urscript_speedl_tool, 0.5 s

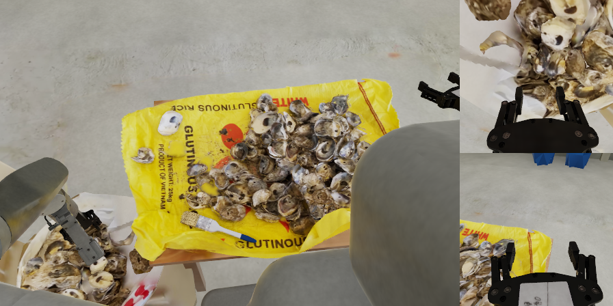R 455 548 507, -31 28 91, 94 -2 33, 70. L -374 861 279, -1 100 -1, -76 -1 -65, 44. Camera 782, 0 86 52, 100 0 0

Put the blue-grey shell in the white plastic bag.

speedl(in_tool([0.000, 0.000, 0.000, 0.00, 0.00, 0.00]), a=5) # right
rq_move(0) # right
speedl(in_tool([-0.009, -0.142, -0.227, 0.01, -0.04, -0.89]), a=5) # left
rq_move(74) # left
